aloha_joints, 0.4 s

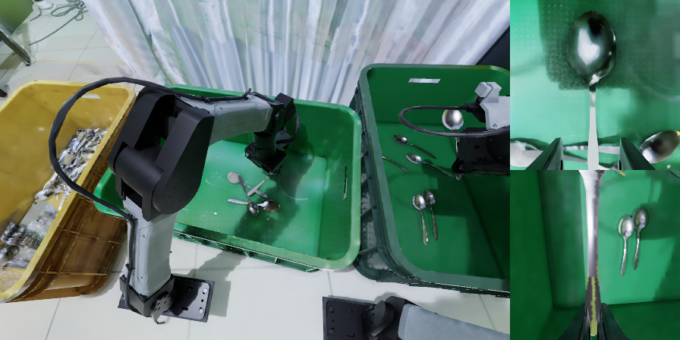R joints -21 87 85 -76 0 -20, 283 -337 297, 20 -7 -98, -1 -100 7, 9. L joints -28 127 90 -53 0 7, 362 34 91, 0 -1 -100, -58 -82 1, 36. Camera 56 -3 653, 46 11 -88, 12 -99 -6
[-0.494, 2.216, 1.574, -0.929, 0.003, 0.122, 0.36, -0.361, 1.514, 1.479, -1.324, -0.003, -0.355, 0.09]

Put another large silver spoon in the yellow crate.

[-0.491, 2.221, 1.404, -0.733, 0.001, 0.136, 0.37, -0.448, 1.565, 1.112, -0.905, -0.006, -0.469, 0.00]
